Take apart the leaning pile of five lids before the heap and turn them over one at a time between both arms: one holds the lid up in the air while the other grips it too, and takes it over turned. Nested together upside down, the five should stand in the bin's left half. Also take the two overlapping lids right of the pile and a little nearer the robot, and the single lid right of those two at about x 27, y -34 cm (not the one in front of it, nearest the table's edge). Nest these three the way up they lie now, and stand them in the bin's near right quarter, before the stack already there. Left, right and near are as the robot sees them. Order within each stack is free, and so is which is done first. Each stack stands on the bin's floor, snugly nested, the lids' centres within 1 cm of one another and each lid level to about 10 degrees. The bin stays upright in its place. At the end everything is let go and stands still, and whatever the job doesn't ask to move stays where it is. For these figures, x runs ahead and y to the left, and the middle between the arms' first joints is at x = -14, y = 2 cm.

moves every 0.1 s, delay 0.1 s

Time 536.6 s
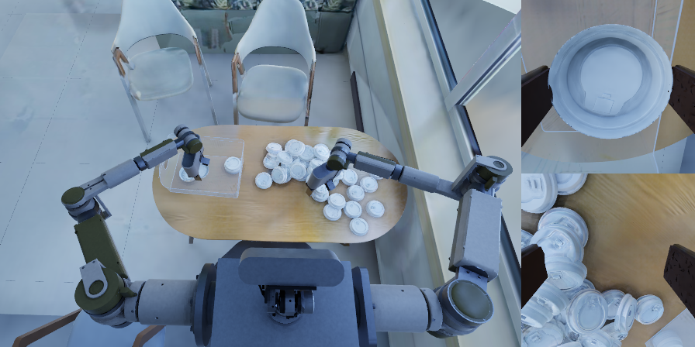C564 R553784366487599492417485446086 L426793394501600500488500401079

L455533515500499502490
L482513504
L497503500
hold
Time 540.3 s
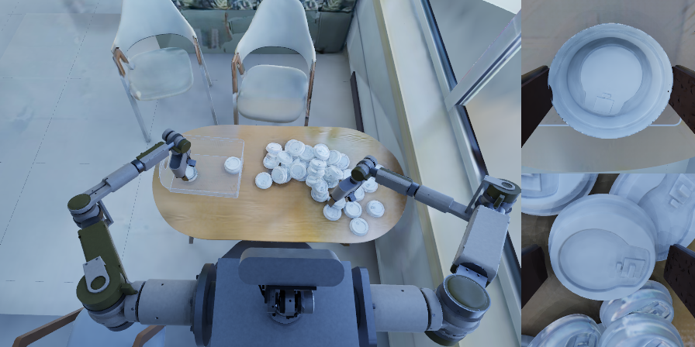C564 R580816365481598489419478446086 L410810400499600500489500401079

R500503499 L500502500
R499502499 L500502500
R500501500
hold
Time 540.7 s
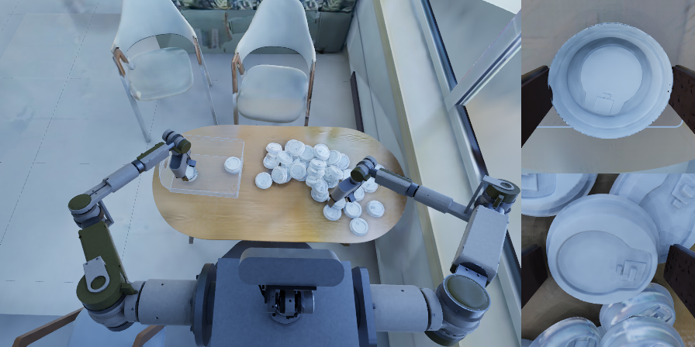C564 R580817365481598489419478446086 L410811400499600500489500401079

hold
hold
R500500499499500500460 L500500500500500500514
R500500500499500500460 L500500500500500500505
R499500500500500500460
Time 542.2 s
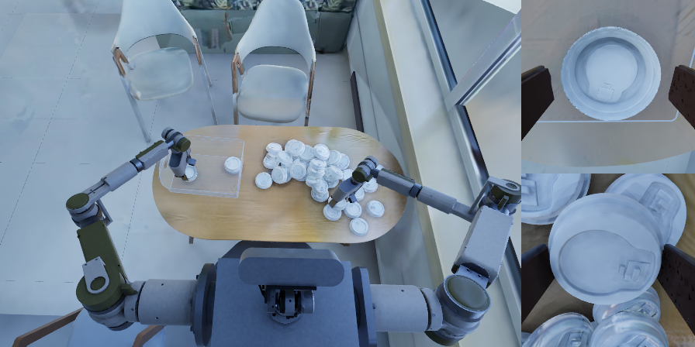C564 R580813362482598489419478446075 L411806400499600500488500401084

R500490493503500496490 L499489501
R500490493503500497490 L500489501
R501491493502500497490 L500489500
R501491493503500496490 L500489500
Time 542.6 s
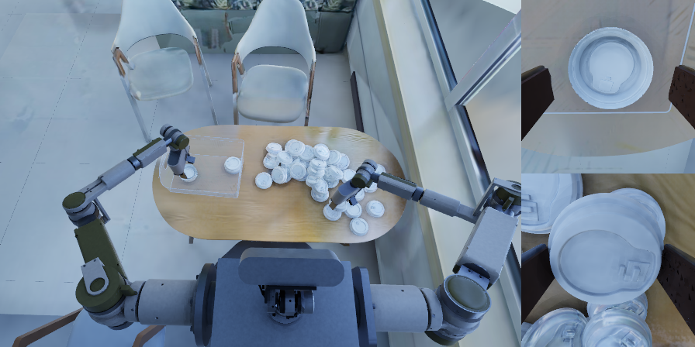C564 R580808358487599492418485445075 L411801400499600500488500401084

R500490493503500496490 L500489501
R500490493502500497490 L500490501
R500491495503500497490 L500491500
R500492495503500496490 L500492500
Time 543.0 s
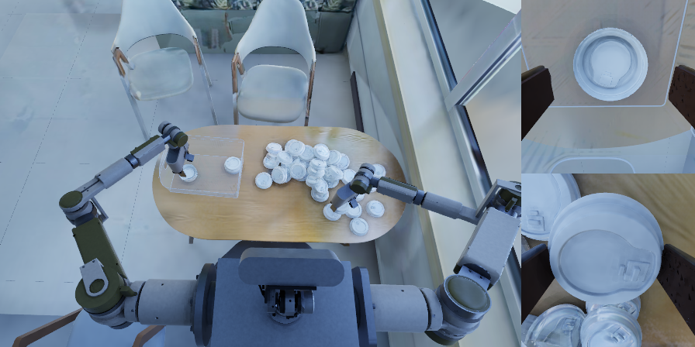C564 R580804356493600496417492445075 L411797400499600500488500401084

R500494496503499496490 L500494501
R500496497503499497490 L500495501
R500498497502500497490 L500496500
R500498498502500497490 L500497500
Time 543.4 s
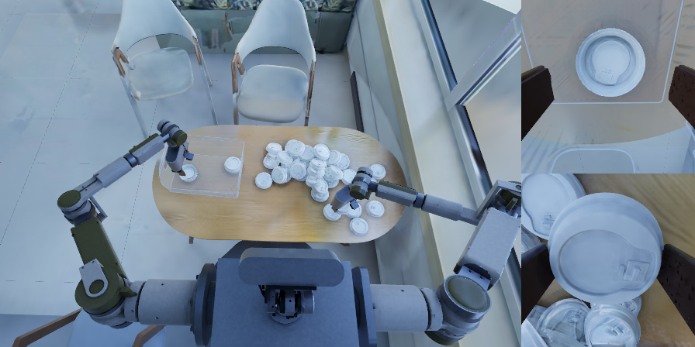C564 R581802355498600500417499445075 L411795400499600500488500401084

hold
hold
hold
hold
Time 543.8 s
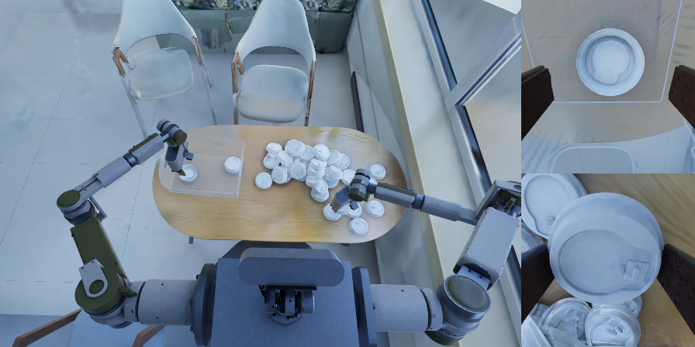C564 R581801354500600501417501445075 L411794400499600500489500401084

L502499499
L507497496500497500500
L515493492500494499500
L521489488500494499500
L525487484500493500500
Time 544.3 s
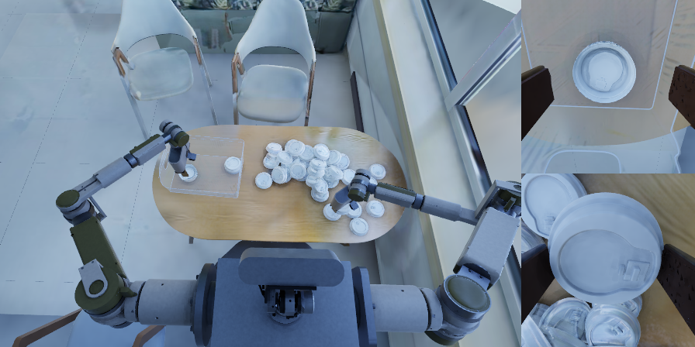C564 R581801354500600501417501445075 L415792397500600500495500400084

L528485480500491500500
L529484478500490499500
L528483476500490499500
L527483474500490500500
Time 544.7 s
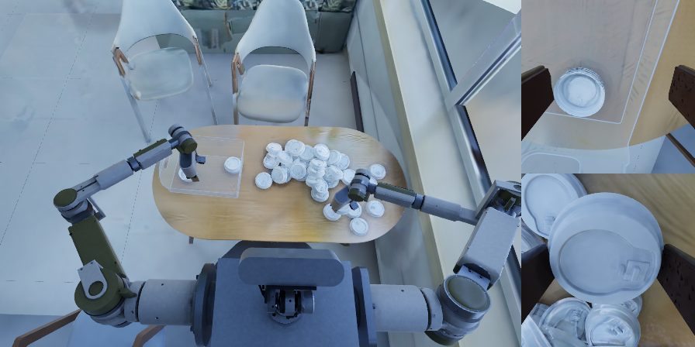C564 R581801354500600501417501445075 L427786388501600500510499401084

L525484474500490501500
L522486475500491501500
L518487477500492500500
L513489480500493500500
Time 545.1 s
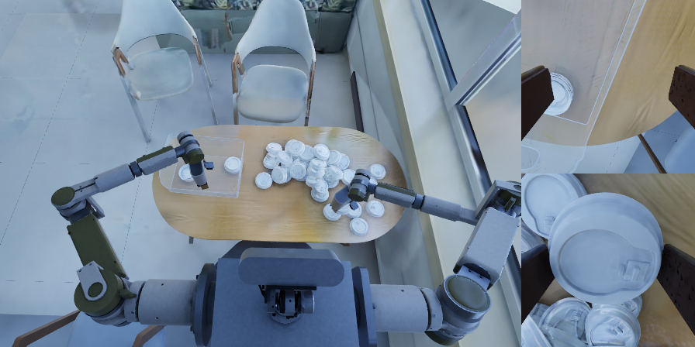C564 R581801354500600501417501445075 L438779375500600499528499404084

L509492485501496500500
L506496492501498500500
L502499497
hold
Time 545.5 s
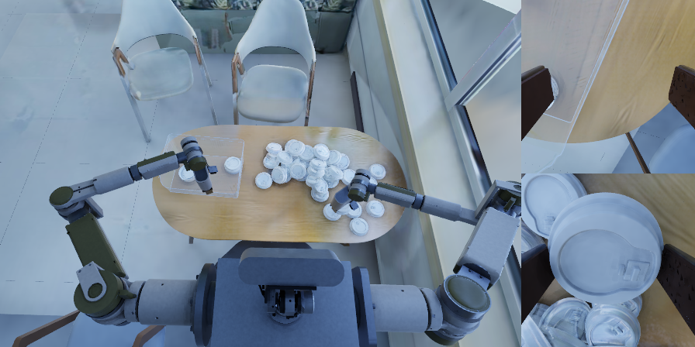C564 R581801354500600501417501445075 L440777371500600500532500405084

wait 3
R494503500
R475510500500497500490
R451517498501493500490
R430522494502490501490
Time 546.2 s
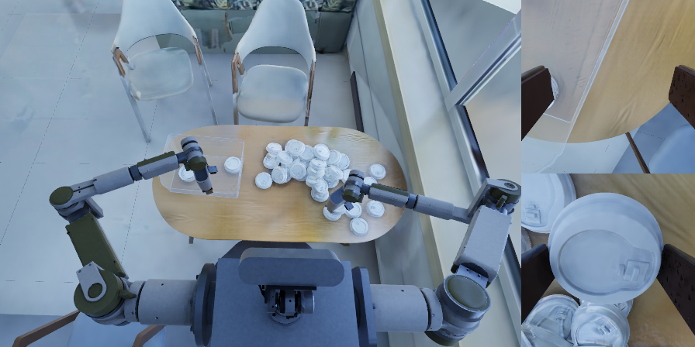C564 R573804355501600502419502442074 L440776370500600500532500405084

R413523487502489501490
R404519480502489502490
R401513473502489504490
R412506472502491504490
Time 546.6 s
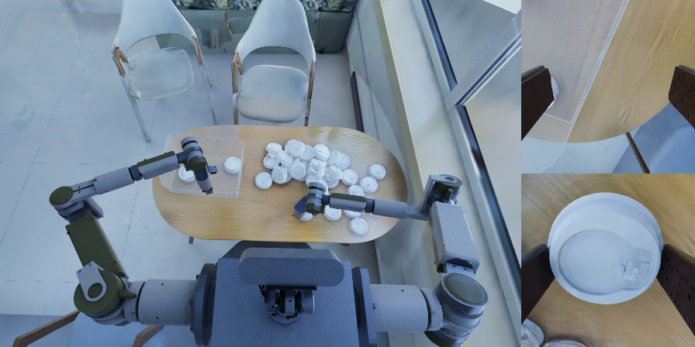C564 R537813351498600506428503430074 L440776370500600500532500405084

R429501473501494503490
R457499482501496502490
R482499492
R497500498
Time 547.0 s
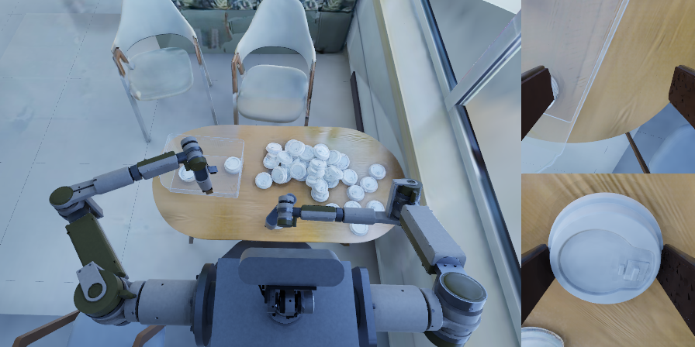C564 R512813343494599508434502425074 L440776371500600500532500405084

hold
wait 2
R500502501 L500500500500496500500
R500503500 L500500500500493500500
R501503500 L500500500500490500500
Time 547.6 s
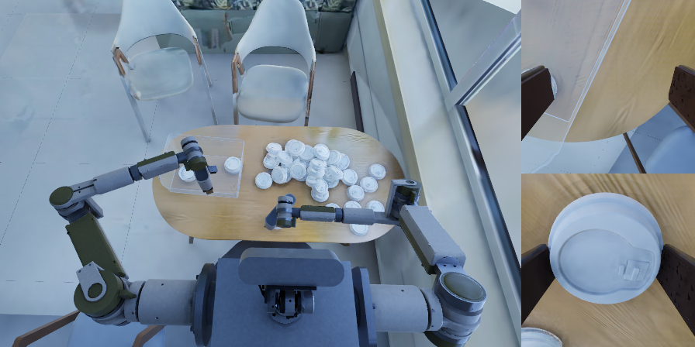C564 R512814342494599508434502425074 L440776370500600500537500407084

R500504500 L500500500500487500500
R500503500 L500500500500487500500
R500502500 L500500500499487500500
R500503500 L500500500499487500500
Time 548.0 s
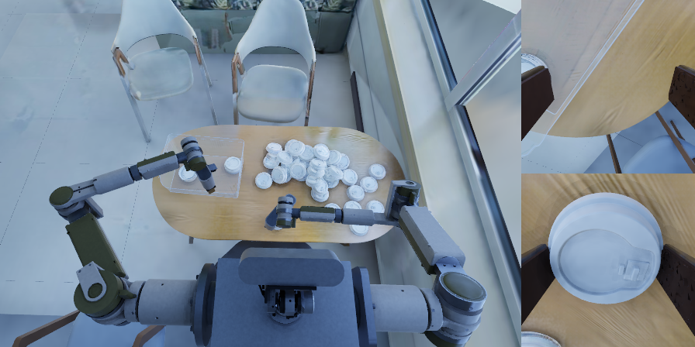C564 R512815343494599508434502425074 L440776370500600500554500416084

R500503500 L500500501500486500500
R500502500 L500500500500486500500
R500502500 L500500500500487500500
R500502500 L500500500500487500500
